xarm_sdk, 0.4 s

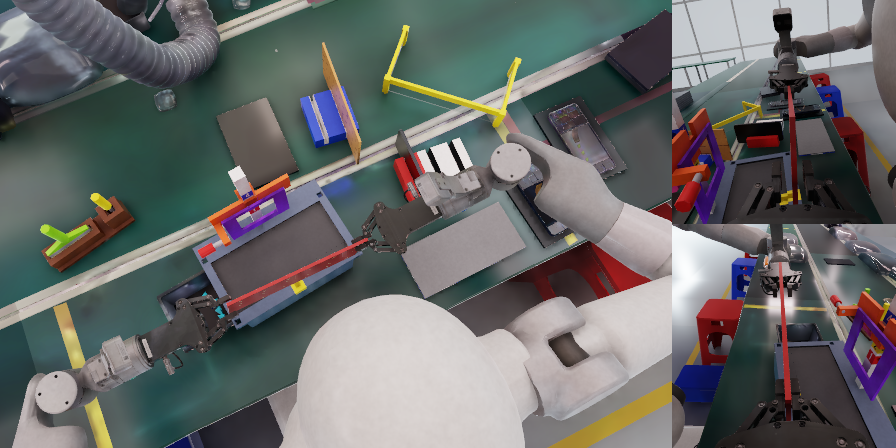R 264 -82 234, -1 98 -21, 100 3 9, 5. L 260 155 225, 5 -100 1, -99 -5 -9, 20. Camera 90 43 1037, 26 -12 -96, -42 -91 0
right.set_servo_cartesian([263.8, -82.4, 233.9, 156.3, -76.5, 114.7])
right.set_gripper_position(59)
left.set_servo_cartesian([260.0, 154.9, 224.8, -83.5, -85.0, 176.5])
left.set_gripper_position(244)

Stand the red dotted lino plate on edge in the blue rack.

right.set_servo_cartesian([263.9, -82.5, 233.8, 156.3, -76.5, 114.7])
right.set_gripper_position(0)
left.set_servo_cartesian([256.1, 207.6, 266.5, -75.8, -84.5, 172.8])
left.set_gripper_position(259)
